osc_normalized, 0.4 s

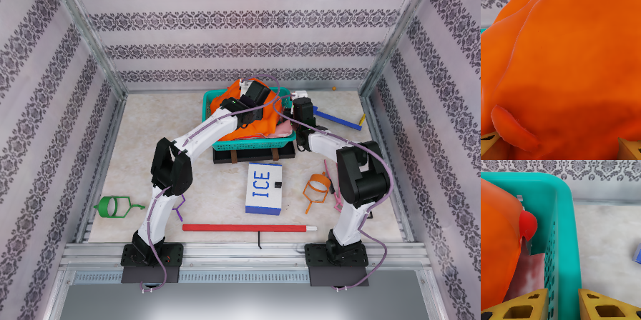R 508 -187 146, 87 6 -50, 6 -100 -3, 16. L 489 -14 193, 75 -1 -66, -4 -100 -2, 60. Camera -164 -4 945, 50 2 -87, 0 -100 -2

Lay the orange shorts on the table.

[0.000, 0.000, 0.000, -0.003, 0.004, 0.000, 0.99, -0.001, -0.004, -0.002, -0.006, -0.008, -0.003, 0.63]
